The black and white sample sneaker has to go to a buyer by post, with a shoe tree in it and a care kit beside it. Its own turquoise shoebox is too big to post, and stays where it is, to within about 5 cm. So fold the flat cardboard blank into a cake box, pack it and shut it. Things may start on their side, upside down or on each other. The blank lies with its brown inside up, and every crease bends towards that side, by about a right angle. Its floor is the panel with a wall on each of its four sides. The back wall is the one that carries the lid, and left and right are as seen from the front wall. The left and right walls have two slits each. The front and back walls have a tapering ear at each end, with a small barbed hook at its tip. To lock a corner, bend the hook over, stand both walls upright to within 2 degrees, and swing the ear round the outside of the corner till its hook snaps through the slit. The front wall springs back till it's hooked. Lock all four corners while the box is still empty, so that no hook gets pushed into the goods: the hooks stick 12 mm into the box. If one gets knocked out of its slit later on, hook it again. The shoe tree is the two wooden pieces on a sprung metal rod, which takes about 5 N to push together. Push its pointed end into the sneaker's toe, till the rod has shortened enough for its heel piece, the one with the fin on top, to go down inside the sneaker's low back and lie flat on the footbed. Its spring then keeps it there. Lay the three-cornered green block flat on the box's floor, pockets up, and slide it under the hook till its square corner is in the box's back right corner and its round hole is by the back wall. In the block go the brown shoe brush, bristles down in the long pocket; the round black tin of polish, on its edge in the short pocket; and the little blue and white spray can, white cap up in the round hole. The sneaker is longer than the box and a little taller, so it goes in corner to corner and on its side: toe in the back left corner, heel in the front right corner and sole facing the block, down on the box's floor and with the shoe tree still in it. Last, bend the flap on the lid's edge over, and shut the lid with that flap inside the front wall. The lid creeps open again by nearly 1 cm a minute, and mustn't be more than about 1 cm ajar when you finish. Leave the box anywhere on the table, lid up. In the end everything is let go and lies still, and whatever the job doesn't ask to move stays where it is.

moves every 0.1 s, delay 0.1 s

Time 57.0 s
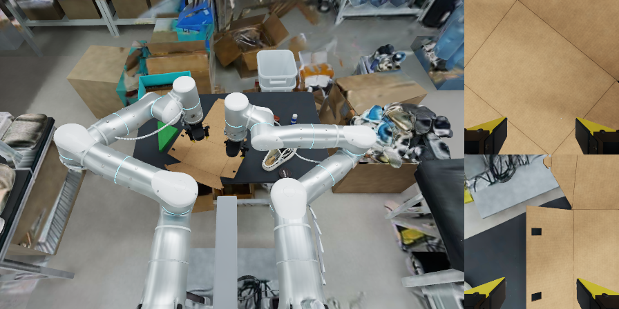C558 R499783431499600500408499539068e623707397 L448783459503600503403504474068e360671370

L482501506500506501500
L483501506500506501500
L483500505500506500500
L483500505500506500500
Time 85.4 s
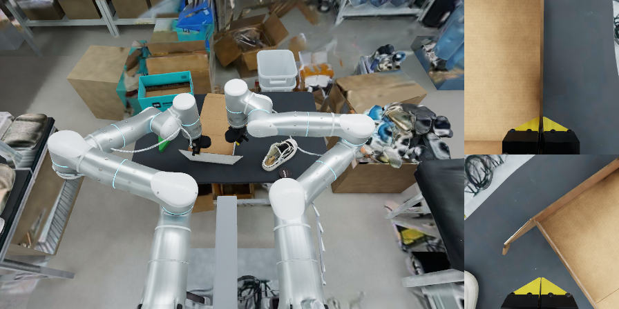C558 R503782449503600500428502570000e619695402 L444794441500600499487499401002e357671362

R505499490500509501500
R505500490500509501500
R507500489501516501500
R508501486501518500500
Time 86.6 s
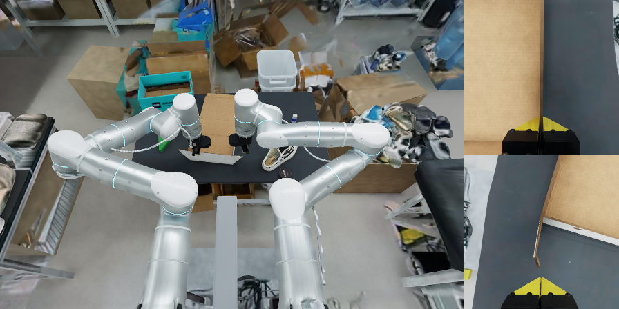C558 R512785437500600500486500599000e628694389 L444794441500600499487499401002e357671362

R503511492500506500500
R504512492499506500500
R503511493499505500500
R502508495500504500500
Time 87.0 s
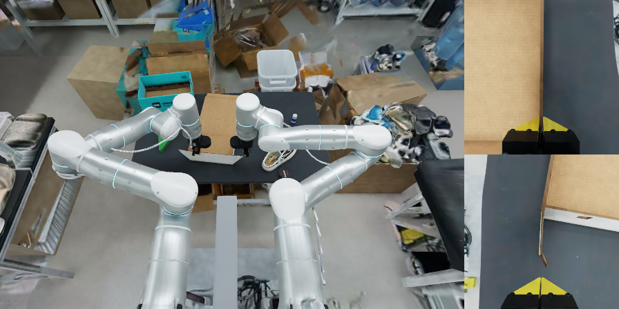C558 R513789435500600500496500600000e629695387 L444794441500600499487499401002e357671362

R500508496
R499508496
R500508496
R500507497
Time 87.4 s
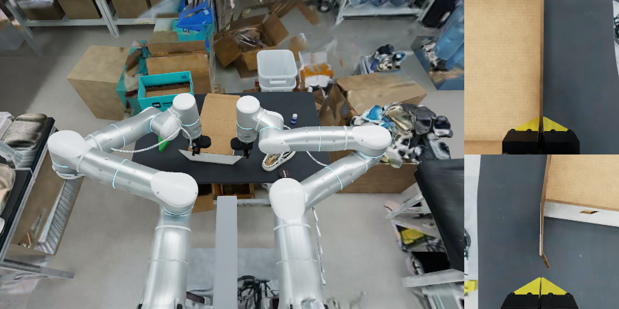C558 R514792434501600500499500600000e630695387 L444794441500600499487499401002e357671362

R500506498
R499506498
R499505497
R499505497e500495500
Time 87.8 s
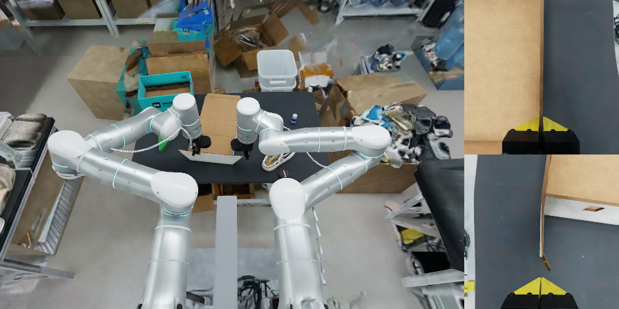C558 R514794434501600500499500600000e630696387 L444794441500600499487499401002e357671362

R499504498e500494500
R501504498
R499503498
R499503498
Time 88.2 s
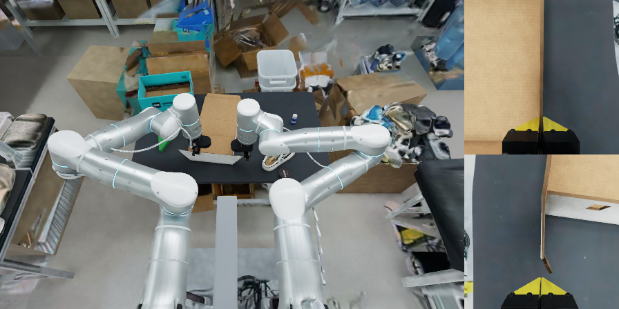C558 R514796434500600500499500600000e630694387 L444794441500600499487499401002e357671362

R499504498
R499504498
R499504497
R499503497
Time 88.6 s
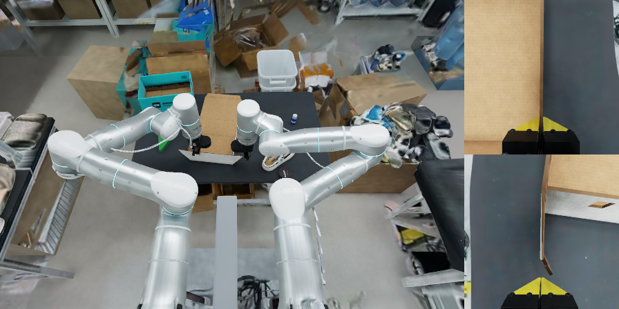C558 R514798434501600500499500600000e629695387 L444794441500600499487499401002e357671362

R499503497
R498503498
R498503498
R498502498e499495500
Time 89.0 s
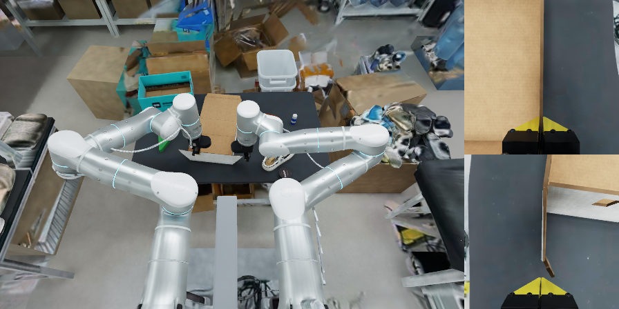C558 R514799434501600500499500600000e629695388 L444794441500600499487499401002e357671362

R499501498e499494500
hold
hold
R499500498
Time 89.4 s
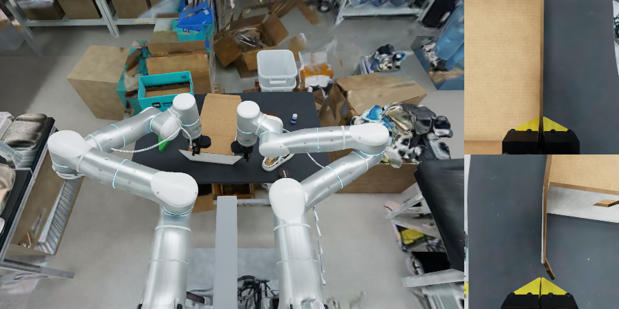C558 R514799434500600500499500600000e629694388 L444794441500600499487499401002e357671362

R499500498
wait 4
R497499501500498500500
R494499501500497500500
R493498502500497500500
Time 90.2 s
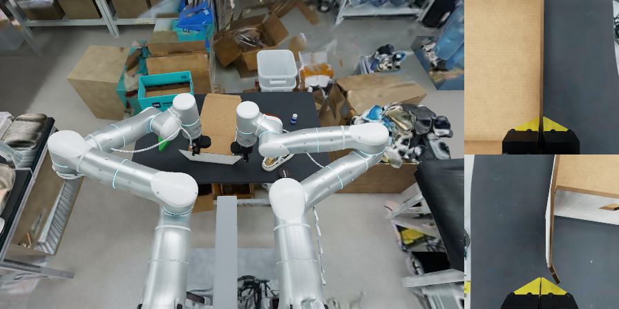C558 R513799433500600500497500600000e629693388 L444794441500600499487499401002e357671362

R495498504500497500500
R496498505501497500500
R497498505501497500500
R496498505501497500500
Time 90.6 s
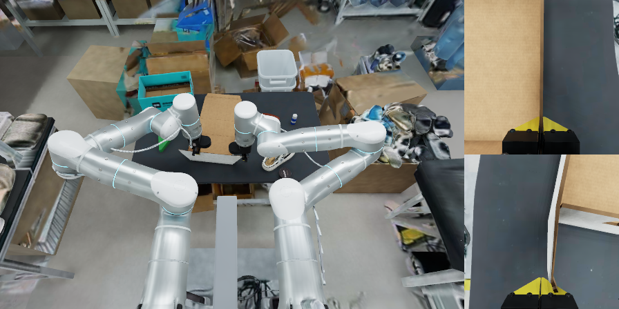C558 R511799433500600500493500600000e627694391 L444794441500600499487499401002e357671362

R496499505500497500500
R497499504500497500500
R497498505501497500500e497495503
R497498505e497494502
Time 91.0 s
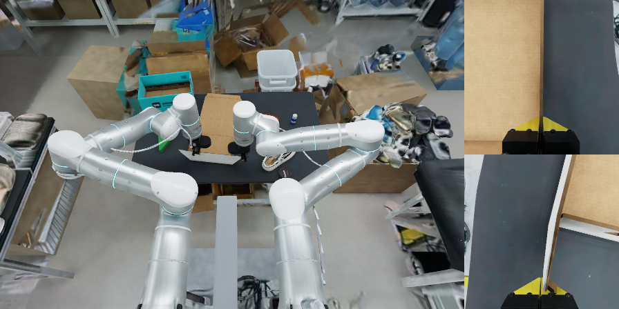C558 R510799434500600500488501599000e626694392 L444794441500600499487499401002e357671362

R497498505501497500500
R497498505500497501500
R497498504500497501500
R497499505501498500500
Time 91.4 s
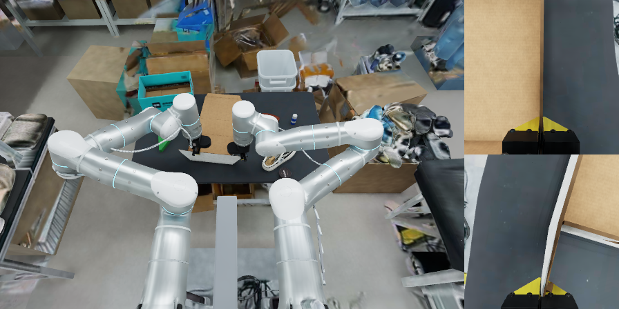C558 R509799434500600500483500599000e625693393 L444794441500600499487499401002e357671362

R496498504501498500500
R496498503
R497498504
R497499504
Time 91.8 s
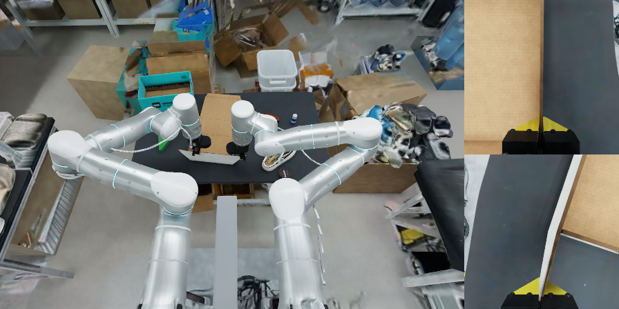C558 R507799435500600500481500598000e625693394 L444794441500600499487499401002e357671362

R498499503
R499499503e498495501
R499498503e499495501
R499498503
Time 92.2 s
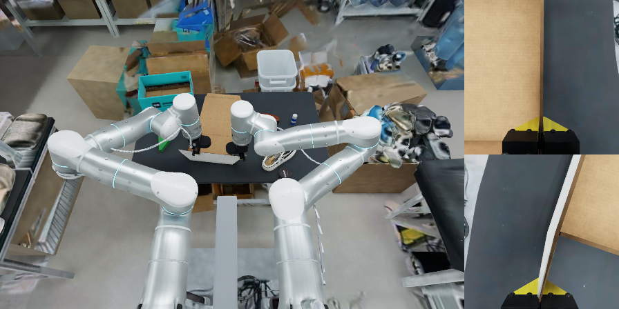C558 R507799435500600500481500598000e624692395 L444794441500600499487499401002e357671362

R499498503
R499499502
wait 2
R503499500500507500500
R507498498500515500500
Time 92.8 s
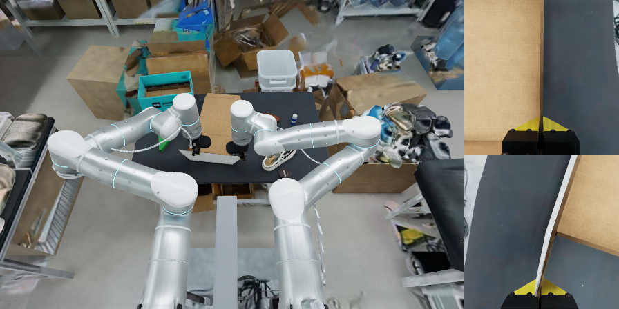C558 R507799435500600500483500599000e624692395 L444794441500600499487499401002e357671362

R507499495500517500500
R505500491500517500500
R501501490499517500500
R500502490499516500500
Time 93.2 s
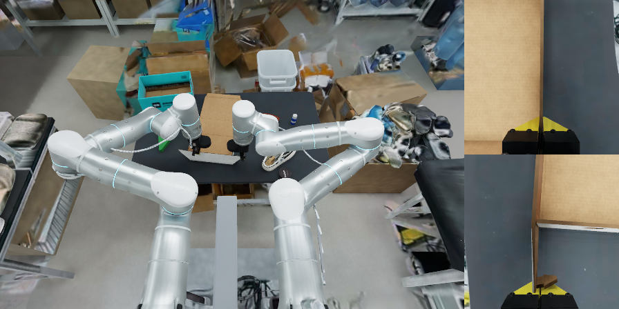C558 R508798434500600501510499600000e625691393 L444794441500600499487499401002e357671362

R499502495499516500500
R498502498500517500500
R498502503500509499500
R498502507e494496507
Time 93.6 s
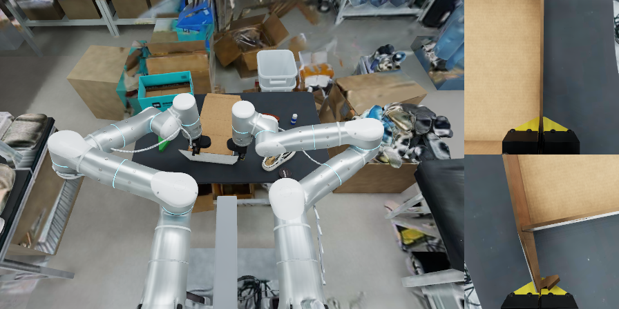C558 R507798433500600501533499594000e625692393 L444794441500600499487499401002e357671362

R499501507
R498500508
R497500507
R497500506
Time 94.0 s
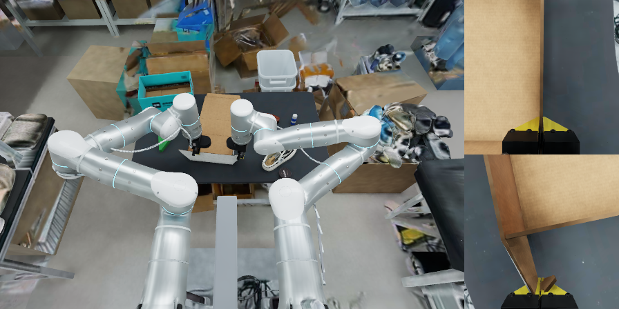C558 R507799436501600501533499594000e624691395 L444794441500600499487499401002e357671362

R497500504
R497500504
R497501504499499500500
R497501504
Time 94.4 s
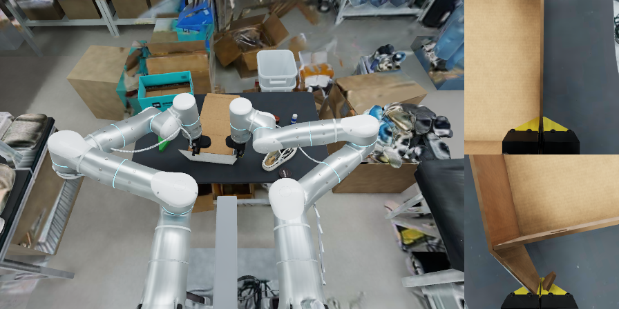C558 R506799438501600501533499594000e623692397 L444794441500600499487499401002e357671362

R497500503500498501500
R498500502
R498500502e497495502
R498501502500499500500e496495504
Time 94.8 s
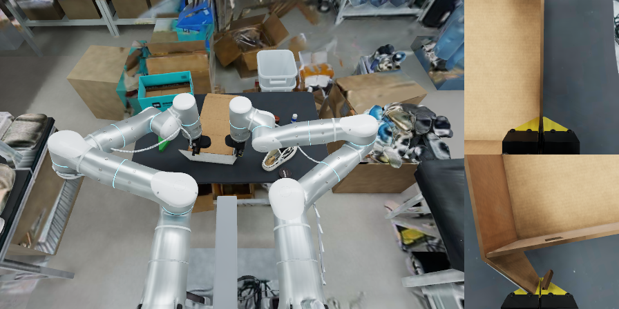C558 R505798440500600501531500595000e622692398 L444794441500600499487499401002e357671362

hold
R499501500499498500500
R499501500499497500500
R498501501500497499500
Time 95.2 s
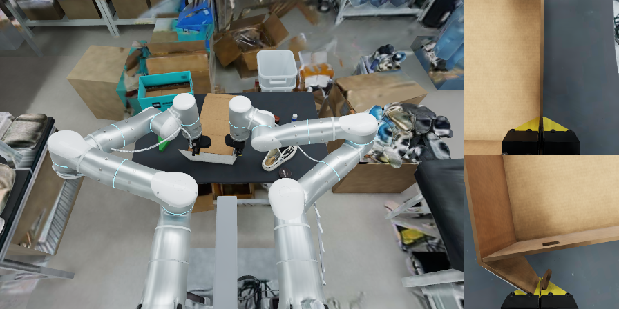C558 R505798441500600500529500596000e621691398 L444794441500600499487499401002e357671362

R498501501500497499500
R498501501500497500500
R498500501500497500500
R498501501500497500500
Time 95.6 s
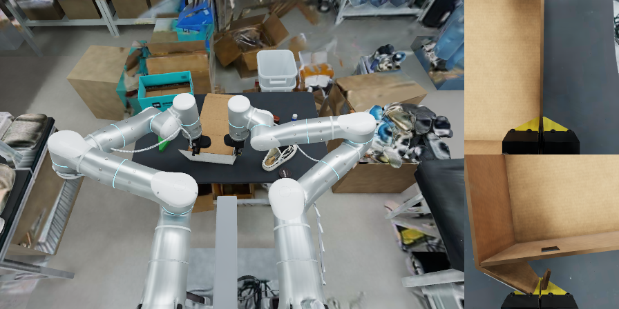C558 R504799442500600501525499597000e620691400 L444794441500600499487499401002e357671362

R498501502500497500500
hold
hold
hold
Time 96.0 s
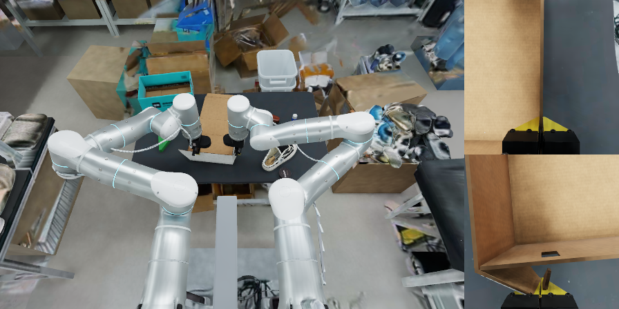C558 R503799442500600501522499598000e620691400 L444794441500600499487499401002e357671362

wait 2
R497503503499497500500
R494505507499494500500
R492504507500494500500
R493502505500495500500
R493501504
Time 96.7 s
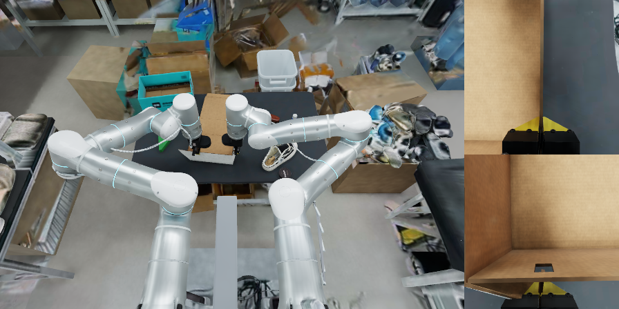C558 R501800444500600500514500599000e617692403 L444794441500600499487499401002e357671362

R494500504
R494499503
R493499502
R494499501
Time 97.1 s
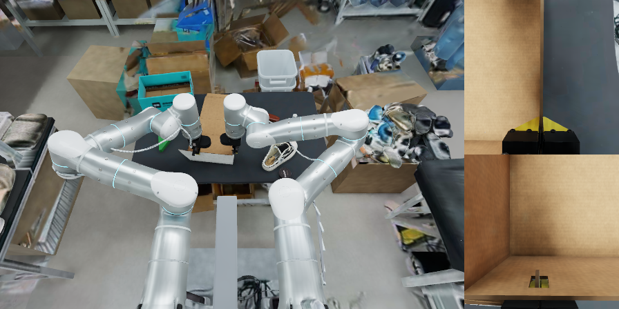C558 R499800446500600500513500599000e615693405 L444794441500600499487499401002e357671362

R494499501
R495499500
R496499500
R497499500
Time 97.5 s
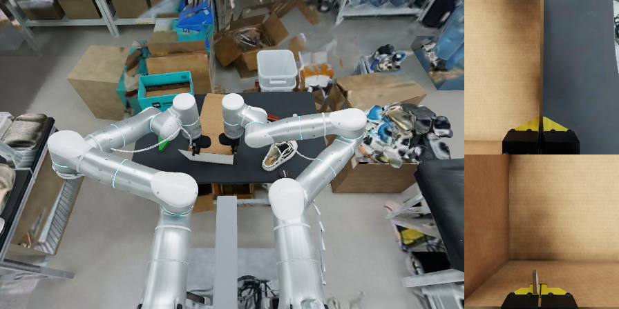C558 R497800446500600500513500599000e614693406 L444794441500600499487499401002e357671362

R498499500
R500499500
R501499499
R503499499
R504499498
R506500497
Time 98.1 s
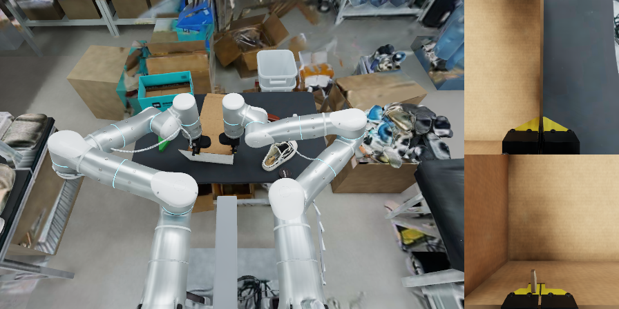C558 R497800446500600500513500599000e615693406 L444794441500600499487499401002e357671362

R507500496
R510497499
R513495502
R513493504
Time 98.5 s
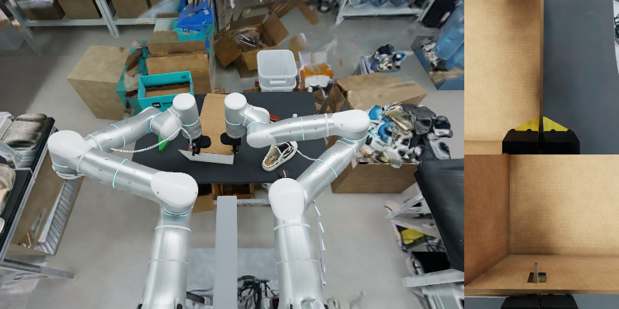C558 R499799446500600500512500599000e616693404 L444794441500600499487499401002e357671362

R509494506
R505496506e500494499
R504498507e499494500
R503498507
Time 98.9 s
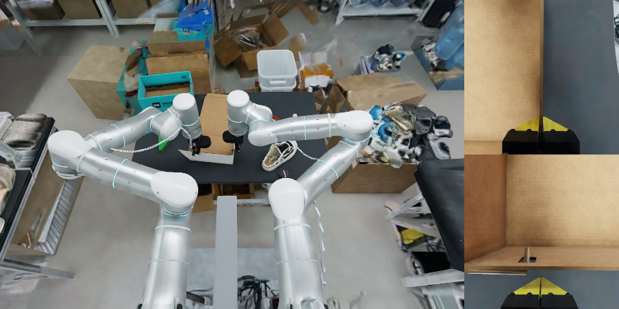C558 R502797448500600500513500599000e618691402 L444794441500600499487499401002e357671362

R502498506
R502499505
R503499505
R503500504
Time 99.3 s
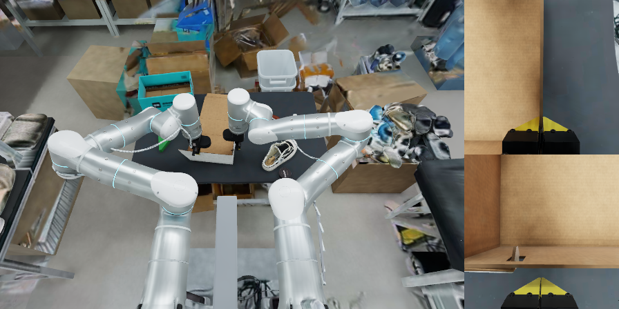C558 R502796450499600500513500599000e618691402 L444794441500600499487499401002e357671362

R503499504
R503500503
R502499503
R502500503
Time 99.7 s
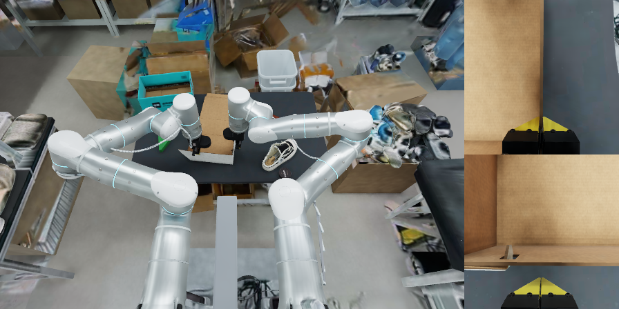C558 R503796452499600500513500599000e618691402 L444794441500600499487499401002e357671362

R502500503
R503500503
R503499503
R503499503
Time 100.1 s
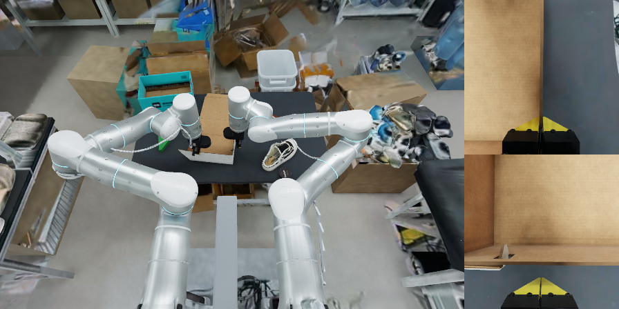C558 R503796453499600500513500599000e617691403 L444794441500600499487499401002e357671362

R502499503
R502500503
R502500503
R502500502
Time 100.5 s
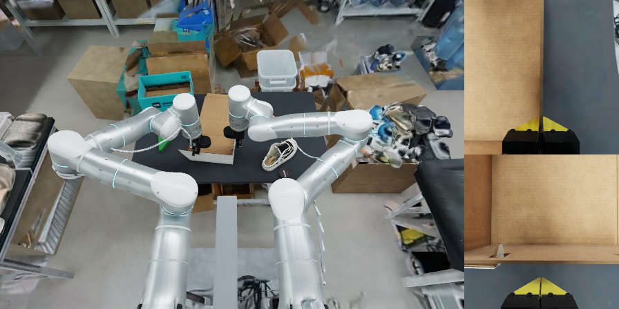C558 R503795454499600500513500599000e617691403 L444794441500600499487499401002e357671362

hold
hold
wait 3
R501499506500500502500
R502498512501500504500
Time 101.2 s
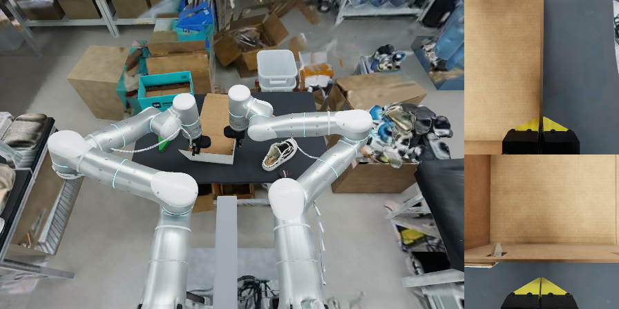C558 R504795454499600500512500599000e618691403 L444794441500600499487499401002e357671362

R504498516501502505500
R505500515500502505500
R504500515500501506500
R504500515500501506500
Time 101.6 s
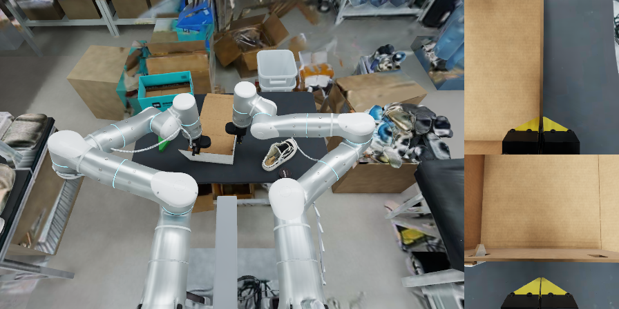C558 R504794460492600501512500599000e620693400 L444794441500600499487499401002e357671362

R505500514500501505500
R505501514500501504500
R504501515501501504500
R504501515501501504500
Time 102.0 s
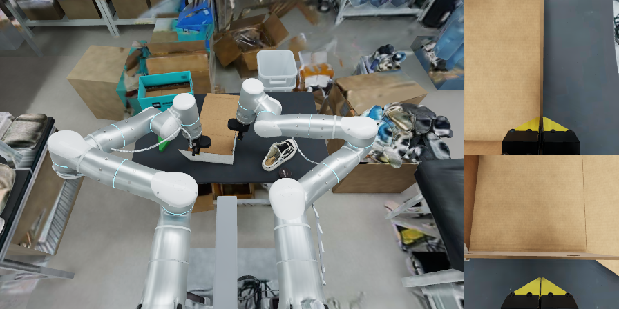C558 R504793466485599502512500599000e623696398 L444794441500600499487499401002e357671362

R504500515500501504500
R504500516500501505500
R504500517500502505500
R505501515500502504500
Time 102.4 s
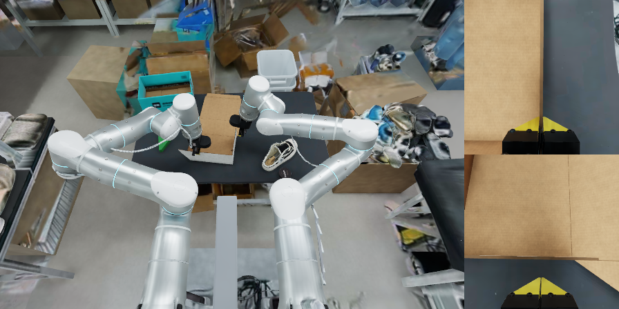C558 R505792472478598503512500599000e624699396 L444794441500600499487499401002e357671362

R503501512500501503500
R503501512500501504500
R502501514501501506500
R504502516501501507500
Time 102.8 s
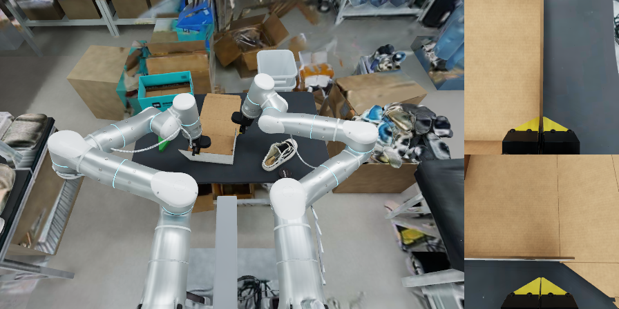C558 R505792477473596504512500599000e625702395 L444794441500600499487499401002e357671362

R506503515500501507500
R505503515500501507500
R505502513500501505500
R504502512500502505500
